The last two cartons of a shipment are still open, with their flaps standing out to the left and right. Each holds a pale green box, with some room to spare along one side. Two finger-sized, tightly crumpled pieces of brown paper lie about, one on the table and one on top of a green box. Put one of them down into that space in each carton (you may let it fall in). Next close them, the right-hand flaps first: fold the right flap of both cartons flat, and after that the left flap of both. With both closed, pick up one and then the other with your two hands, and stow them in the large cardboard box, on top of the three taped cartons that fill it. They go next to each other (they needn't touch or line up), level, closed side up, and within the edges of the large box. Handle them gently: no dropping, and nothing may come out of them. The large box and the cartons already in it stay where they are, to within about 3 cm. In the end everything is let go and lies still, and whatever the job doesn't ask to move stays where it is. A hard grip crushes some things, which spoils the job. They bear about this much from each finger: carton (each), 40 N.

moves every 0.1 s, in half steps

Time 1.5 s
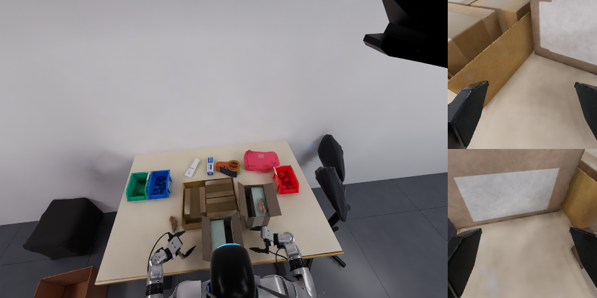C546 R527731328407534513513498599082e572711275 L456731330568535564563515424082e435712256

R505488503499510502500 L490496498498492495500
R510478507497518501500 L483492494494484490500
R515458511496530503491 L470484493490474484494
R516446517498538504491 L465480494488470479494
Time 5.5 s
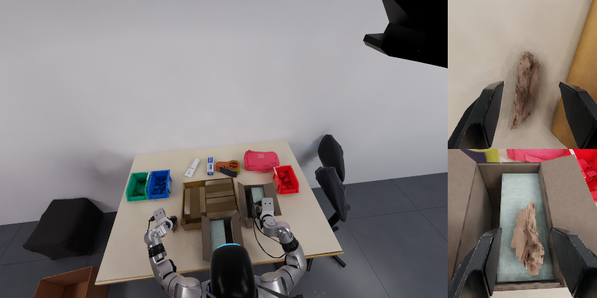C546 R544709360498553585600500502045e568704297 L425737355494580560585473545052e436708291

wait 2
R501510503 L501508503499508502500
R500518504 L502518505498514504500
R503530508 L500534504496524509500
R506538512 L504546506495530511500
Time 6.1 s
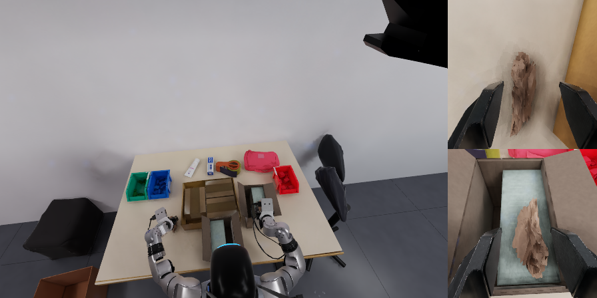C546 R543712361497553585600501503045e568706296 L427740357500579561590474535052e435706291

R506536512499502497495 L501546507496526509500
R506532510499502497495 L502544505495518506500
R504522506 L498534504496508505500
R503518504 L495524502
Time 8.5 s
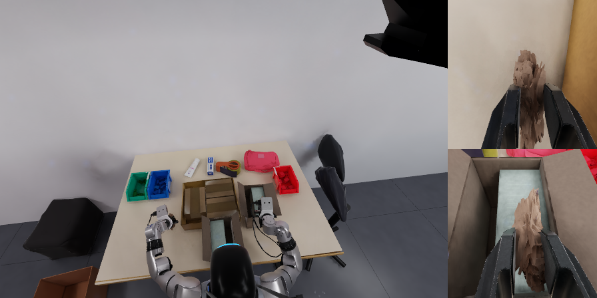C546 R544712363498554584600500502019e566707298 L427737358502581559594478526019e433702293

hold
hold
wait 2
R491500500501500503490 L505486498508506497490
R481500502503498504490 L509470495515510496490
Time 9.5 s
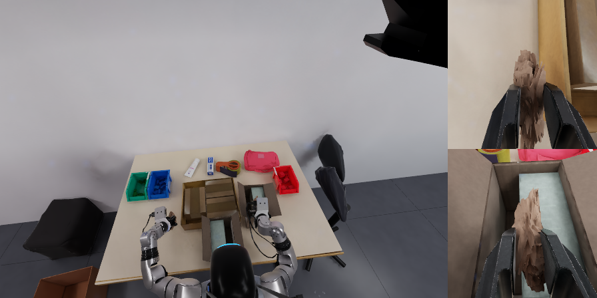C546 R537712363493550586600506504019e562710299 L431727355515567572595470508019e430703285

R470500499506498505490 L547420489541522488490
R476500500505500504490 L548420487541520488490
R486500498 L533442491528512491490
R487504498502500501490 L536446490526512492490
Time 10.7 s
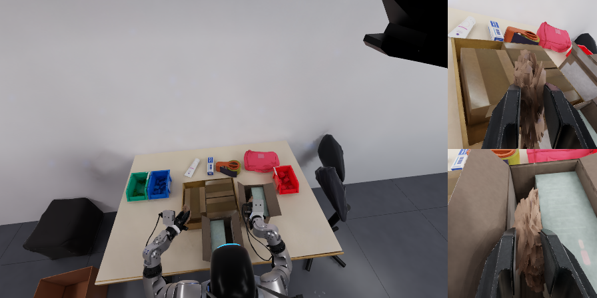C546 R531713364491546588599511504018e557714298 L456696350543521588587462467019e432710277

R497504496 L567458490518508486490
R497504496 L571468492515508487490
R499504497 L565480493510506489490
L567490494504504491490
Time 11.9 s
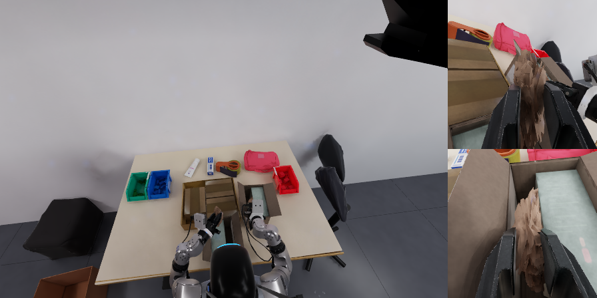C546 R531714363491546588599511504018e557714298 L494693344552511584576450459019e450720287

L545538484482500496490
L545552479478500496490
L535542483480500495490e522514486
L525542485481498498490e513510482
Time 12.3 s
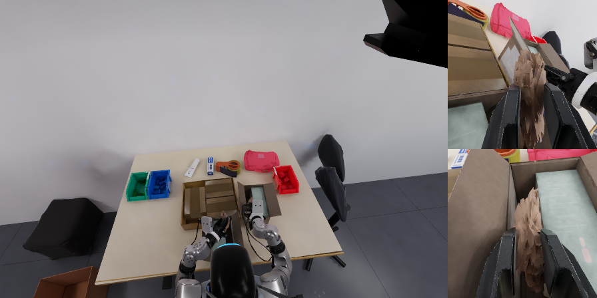C546 R531714363491546588599511504018e557714298 L500699342553519583576445464019e455723285

L518546484481498498490
L516542485483498499490
L511532490487500498490
L509530491487500498490
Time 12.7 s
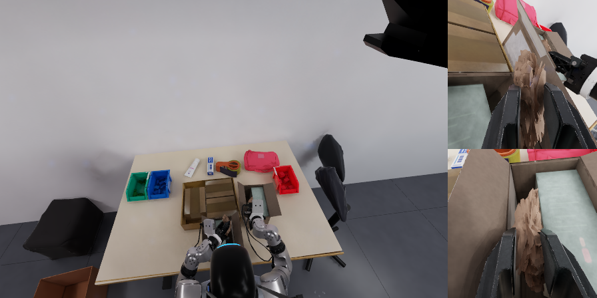C546 R531714363491546588599511504018e557714298 L501705340552526582576443470019e455724283

L508524493490500498490
L506514496495500497490
R500500500502500501520 L505508498497500496520
R500500500502500501520 L505506498496500498520
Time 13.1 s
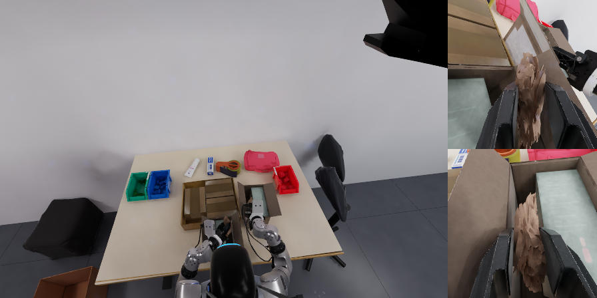C546 R531714363491546588599511505029e557714298 L502707339552527581576442470030e456725281

R500498500502500501514 L504506497496500498513
L505506498
L504506497
L503504499
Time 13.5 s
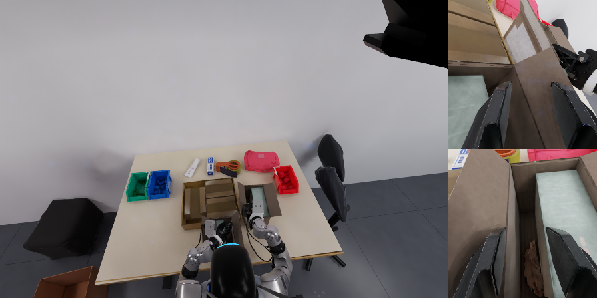C546 R531714363491546588599511505037e557714298 L502708339552528581575441471037e456725281

hold
R502488501 L500488500
R502478501498500499500 L499478502503500499500
R502470501 L501468503
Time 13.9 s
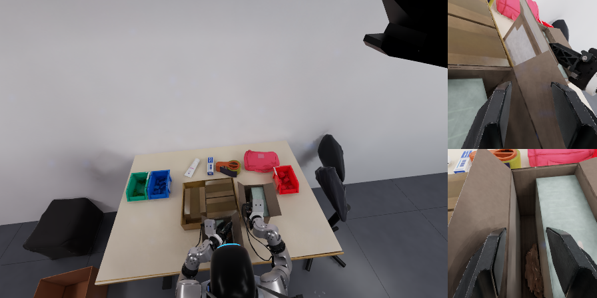C546 R531711363491545589599511505037e557714299 L502706340552527581576441471037e456724283

R503472499 L499466502505500498500
R503484499 L500476500
R502494501 L499490497
L499494497
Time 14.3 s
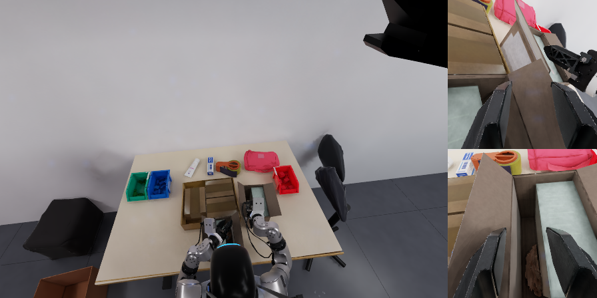C546 R531708363491546588599511505037e557712301 L502703340552526582575441471037e456724285

L498496499
L500496500
R502496501
hold
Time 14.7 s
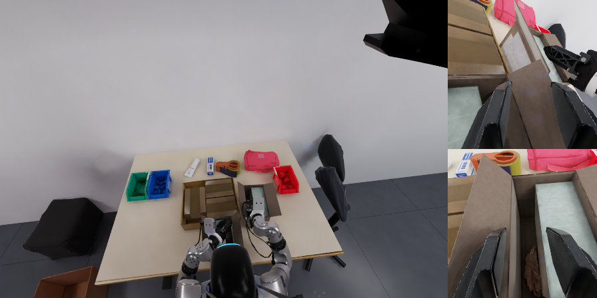C546 R531708363491546588599511505037e558711301 L502702340552525582575441470037e456723285

hold
hold
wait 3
R520498505502498501500 L496490505506502501500
R538498509505496503500 L489478510512502503500
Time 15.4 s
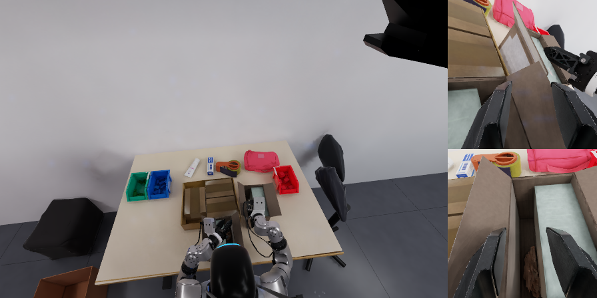C546 R532707364489545588599511506037e559711301 L502701340552524582575442469037e456723286

R561496511508496506491 L483468516518504504493
R575494514512496508491 L479462521521504503492
R583490513512494508489 L473466520519504502491
R584488509512494508494 L472470518516504503495
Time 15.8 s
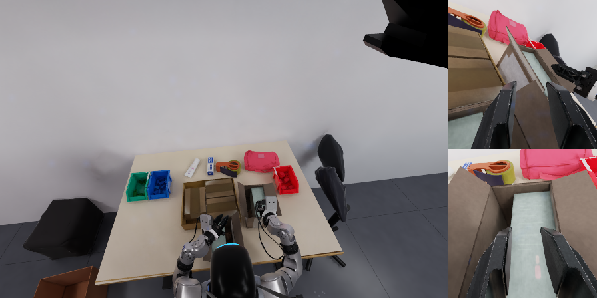C546 R545707365484540590598515511025e567709294 L498694343554514583575448460027e451720289

R585486507513494510491 L467480513514504502493
R585486507513494510493 L462486511513504502495
R586490506514492509490 L455494507510504502493
R586492501514492509493 L450498507510502502495
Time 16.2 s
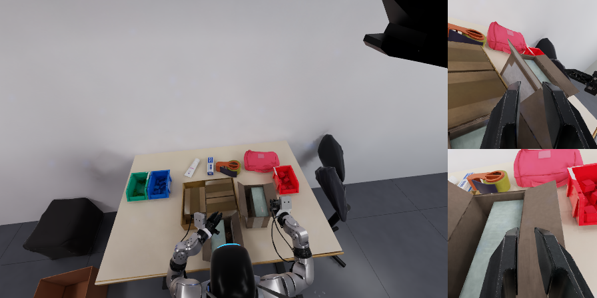C546 R559706366476534591596521518013e573705287 L492692344557509581574453453019e446718287

R583502498514492509492 L446502505510502502492
R577508497514492509495 L441506503507502503495
R563524493513490506491 L437510501506502505494
R553534490511490505495 L438512499505502504500
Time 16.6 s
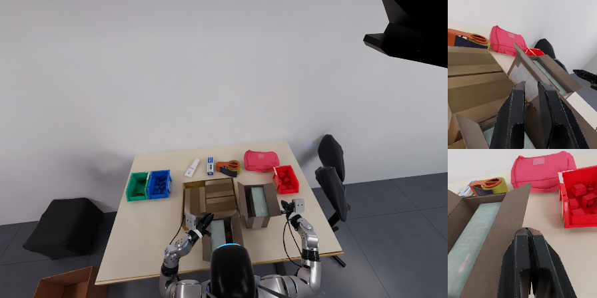C546 R570709366468525591593526525000e575704283 L483693343560506580573456448011e441717280

R530548488511488505500 L439516498505502504495
R513558486509486504500 L438518495
R493558488509484504500 L441522494502502505500
R481550489507484503500 L444524493500502504500
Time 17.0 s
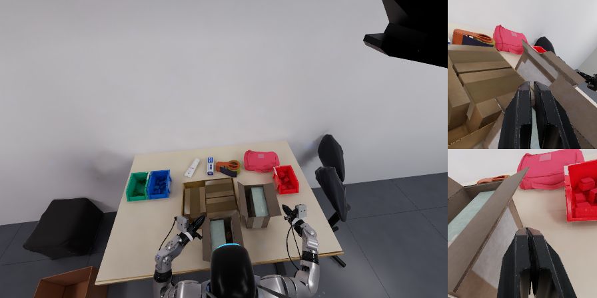C546 R571717364459518590589529535000e574707281 L474696342563505578572458445004e438716274

R470534493505484503500 L450528494499502506496
R465516494506484501500 L454534494497502505500
R466492497504486500500 L463536494499504506500
R468476498503486499500 L468538493499502506500
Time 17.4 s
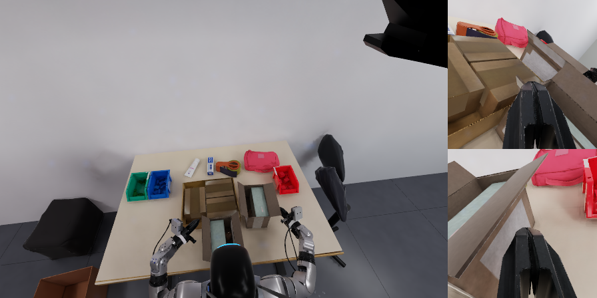C546 R566720363452515586585529543000e573709282 L468701340565507575571458443000e436716269

R465454499503484499500 L478538494499502506500
R462436500502484501500 L487538494497504505500
R455440496500484500500 L491526496
R449446491498486499500 L492516498
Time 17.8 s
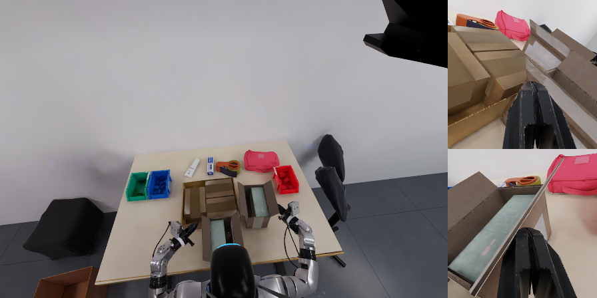C546 R559711364444515581581529551000e574706283 L467706339567509574570460441000e437715266

R442466488496486498500 L493506501
R437480483495486497500 L493504501
R439502480495488497500 L493504501
R441522474493488497500 L493504501
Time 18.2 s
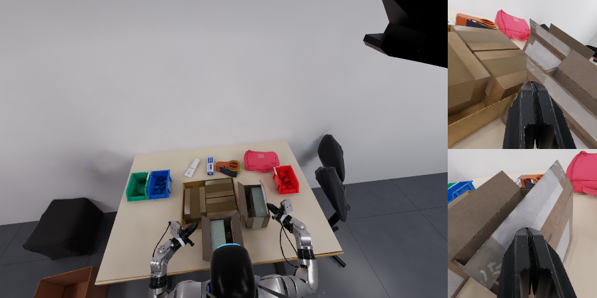C546 R549708361439518577578529555000e574706283 L467707339567509574570459441000e437715266

R455534474492492498500 L493504501
R467538476492494498500 L496502500
R478530481495496497500
R485524484
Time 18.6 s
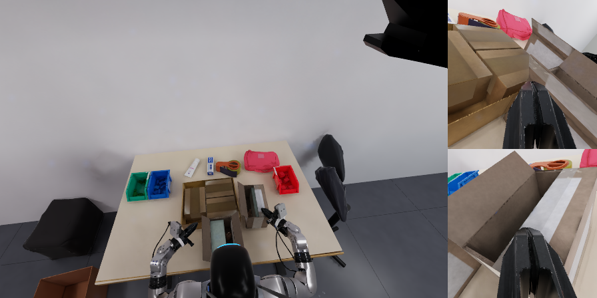C546 R543713358436521574576530557000e573708281 L466707339567510574571459442000e436715266

R489510486498496499500
R488502483
R480492473494494499500
R472480465494492499500
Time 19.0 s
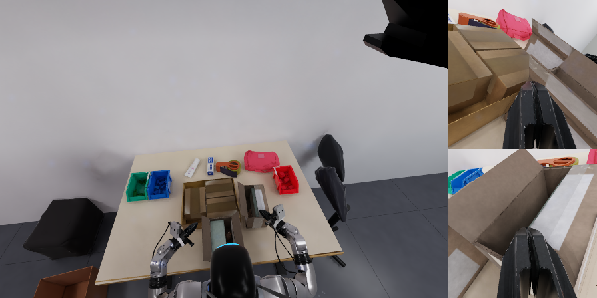C546 R540713355434523572575531559000e574708280 L466707339567510574571459442000e436715266

R458476453496490498500
R447480444496488500500
R460488454496492500500
R454498456495492502500
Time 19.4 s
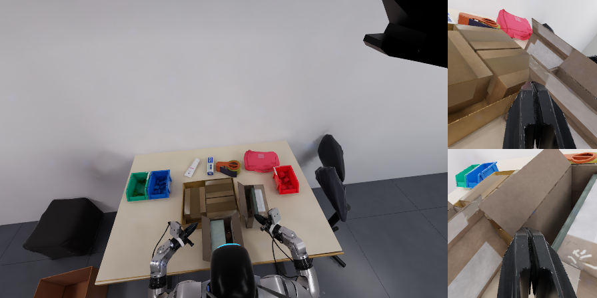C546 R532709347430525567571532562000e574708277 L466707339566510574571460442000e436715266

R448508455495492502500
R450512456495492502500
R445514463495490502500
R436514467493490501500
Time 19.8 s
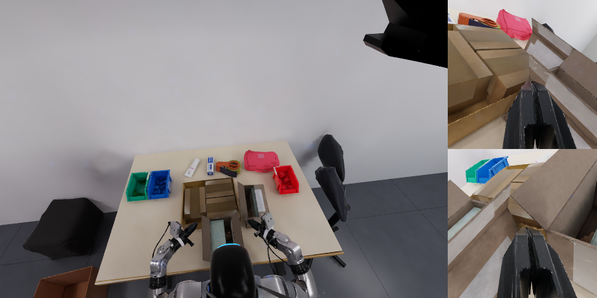C546 R523710341427525564568533565000e572710276 L466707339566510574571460442000e436715266

R428502475494490504500
R427488481496490505500
R429484486496490505500
R428484488496488505500
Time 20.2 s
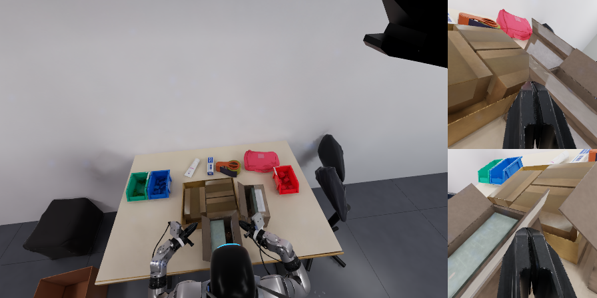C546 R511707340423523560564534569000e569713283 L466707339566510574571460442000e436715266

R430500489492490503500
R432516490490490502500
R456520490491494500500
R469530494492496498500
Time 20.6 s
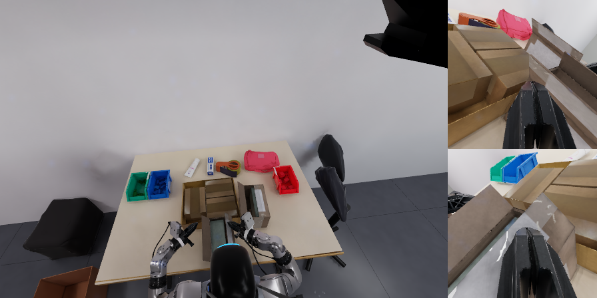C546 R501707338420524555560538571000e564715289 L466707339566510574571460442000e436715266

R476536500493498497500
R475534501495498497500
R480530499495498497500
R485524499
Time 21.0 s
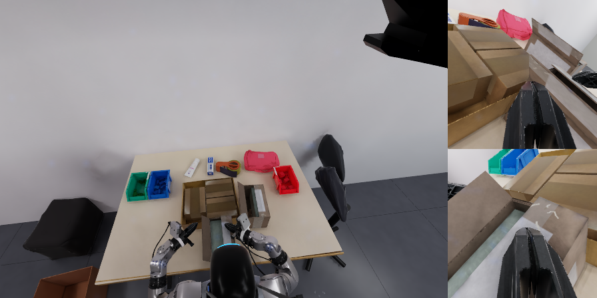C546 R497713339420527553560539570000e561717289 L466707339566510574571460442000e436715266

R487520498496500500500
R489510499
R489504499
R490498498498498499500
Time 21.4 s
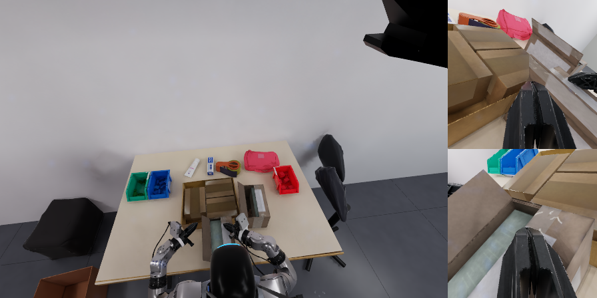C546 R496713339420528553560539570000e560717290 L466707339566510574571460442000e436715266

R490494498
R490490498
R493494497
R495500496
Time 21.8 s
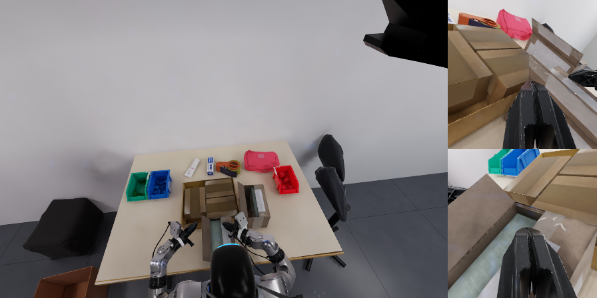C546 R495712340420528553560539570000e559717292 L466707339566510574571460442000e436715266

R497502496
R497502496
R497502496
R495500496
R497502496
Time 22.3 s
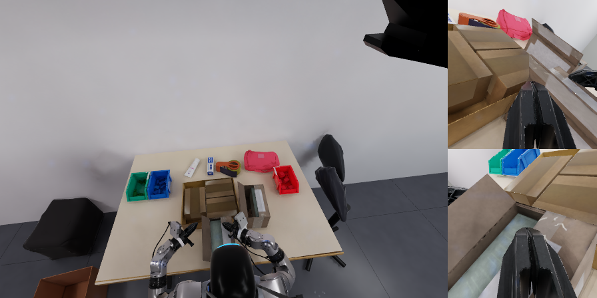C546 R495712339420528553560539570000e559717292 L466707339566510574571460442000e436715266

R497502496
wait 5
R517498497502498501500 L507508499499502502500
R533496496506498501500 L515514501498502504500
R554490495511498501500 L530514501497506505500
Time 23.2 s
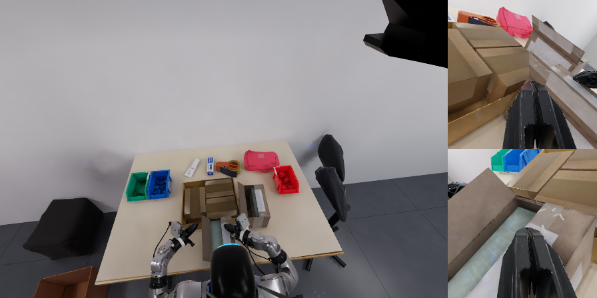C546 R498713338418528551558540571000e562716289 L467708339567512574571461442000e437716266

R561486493514498502500 L542510500496508505500
R562490490515498501500 L555494502497512505500
R558492490517498501500 L564484501497514505500
R550504488515498501500 L572486503497516505500
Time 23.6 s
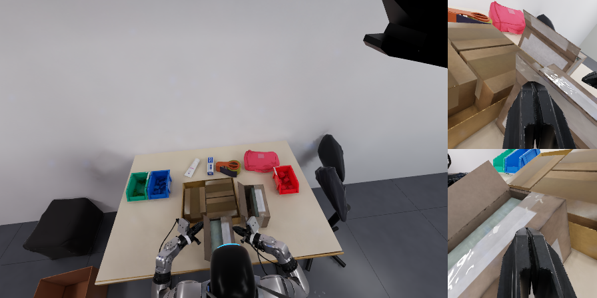C546 R508713335417524550556537575000e569714279 L476707340570515570570464438000e437716271

R544514486513498500500 L572498501495518506500
R535528481514496498500 L566520505492516507500
R527536480513496495500 L561534507491514509500
R515538483513496495500 L546544511491510509500
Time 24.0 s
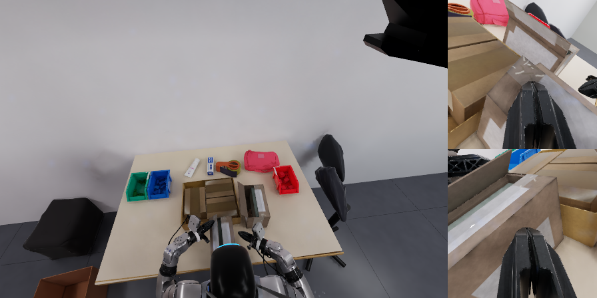C546 R513718331416521550554533578000e570713269 L487709342575520563566466433000e439717278

R502540481509494495500 L534544512491506509500
R499528488506496496500 L522530510493504506500
R499516493 L516516508
R501506498 L513502510498506504500
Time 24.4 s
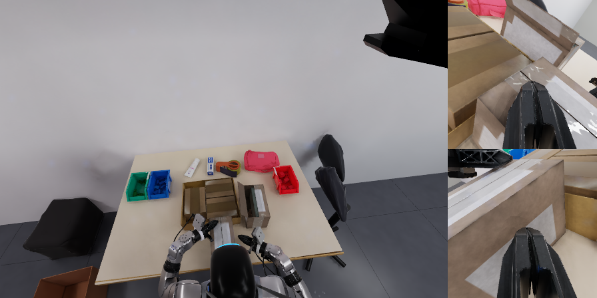C546 R513722329415520549553529580000e569714266 L490713343575524561566466432000e441717281

R501504498 L515492514498506504500
R503504499 L526482528498510508500
R503504499 L539474539498512508500
L554484546498514510500
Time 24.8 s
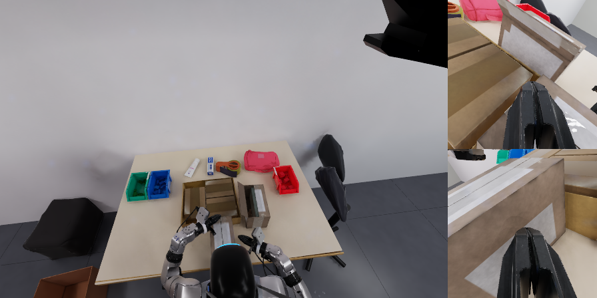C546 R513723328415520549553529580000e569714266 L495708349577526558564471428000e442714290

L562500547495514511500
L551508542495510511500
L553516538497510512500
L561518540498510510500
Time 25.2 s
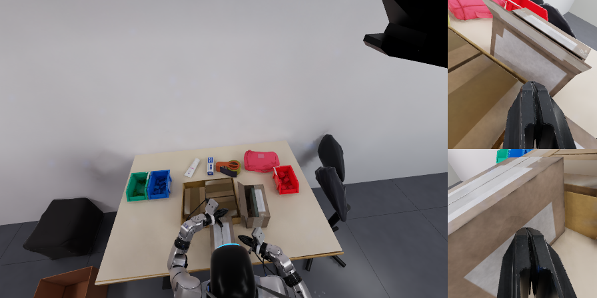C546 R513723328415520549553529580000e569714265 L504709357579533552560473425000e448710301

L564516542500510509500
L562514536500508509500
L561510531501506507500
L564492524504508506500
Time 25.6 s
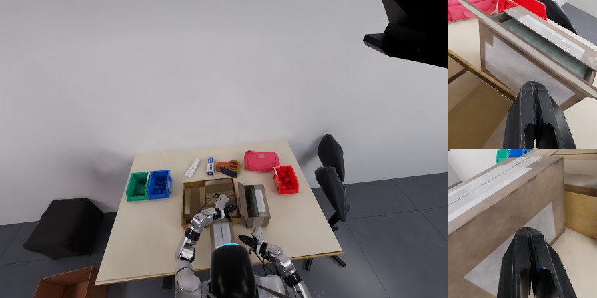C546 R513723328415520549553529580000e569714265 L515712363580536548558475422000e456706308

L563476521505508504500
L561474516505506503500
L564478510504506500500
L564494504506506501500
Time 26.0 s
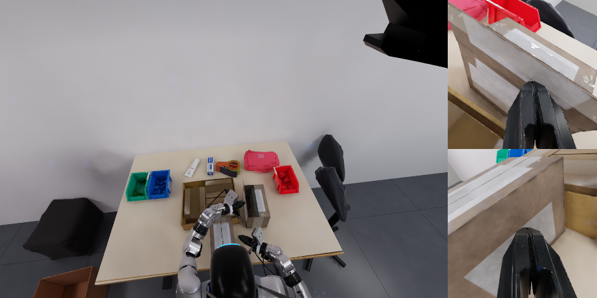C546 R513723328415520549553529580000e569714265 L525709365581536546555477420000e463702312

L566506501506506501500
L555520495506504501500
L545526493508504502500
L530522492508504502500
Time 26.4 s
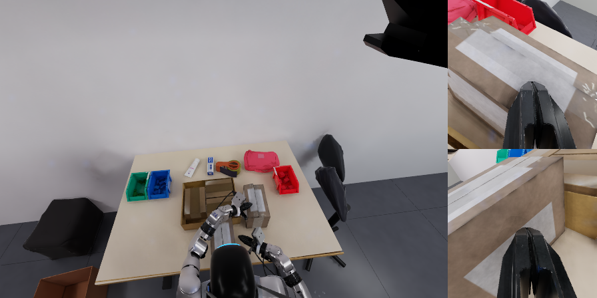C546 R513723328415520549553529580000e569714265 L533713364582535546554479419000e468703312

L524520491505504503500
L513502491504504502500
L507492490504504502500
L494482484504506502500
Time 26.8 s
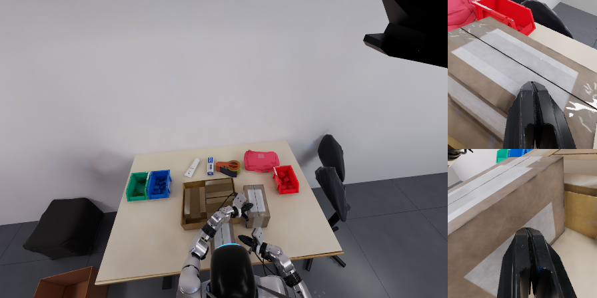C546 R513723328415520549553529580000e569714265 L534714364582534546554482418000e468704311

L482472482507506499500
L462466477509506495500
L449464471511506492500
L465470477510506494500e470516484
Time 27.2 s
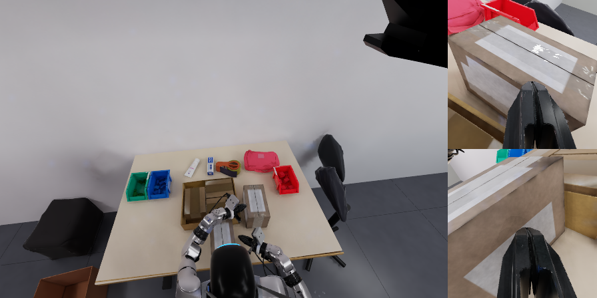C546 R513723328415520549553529580000e569714265 L524712362582531547554484417000e460707308

L467470471510506494500e472516480
L453476473512504494500
L434478471512502494500
L438476464512504494500
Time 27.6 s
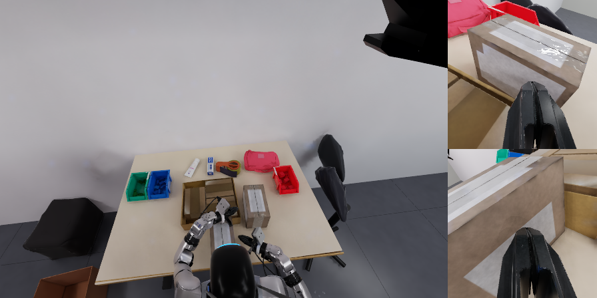C546 R513723328415520549553529580000e569714265 L513711357583528549554486417000e452710303

L441474461510504494500
L439476460510504494500
L464478474508504493500
Re507492503 L464478474510502494500
